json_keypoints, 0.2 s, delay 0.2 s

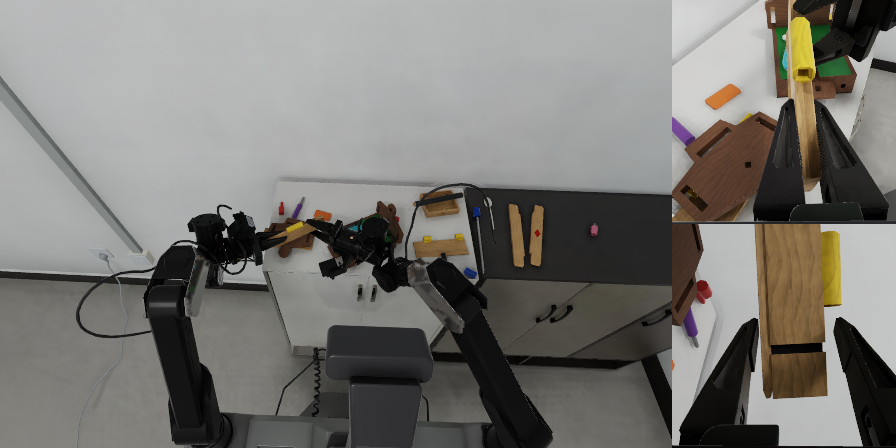R 443 126 131, 43 90 -5, -9 10 99, 49. L 419 201 123, 41 -90 -16, -91 -41 -3, 10. Camera -84 50 927, 56 2 -83, 3 -100 0
{"right": {"points": [391.3, 18.1, 137.3, 446.5, 122.5, 96.9, 440.0, 129.6, 165.5]}, "left": {"points": [369.3, 308.9, 141.9, 405.4, 195.1, 122.6, 432.6, 207.5, 123.6]}}

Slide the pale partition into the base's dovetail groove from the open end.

{"right": {"points": [383.3, 5.6, 138.9, 438.3, 109.7, 97.2, 432.3, 117.2, 166.3]}, "left": {"points": [369.3, 308.9, 141.9, 409.9, 197.2, 122.7, 428.1, 205.5, 123.4]}}
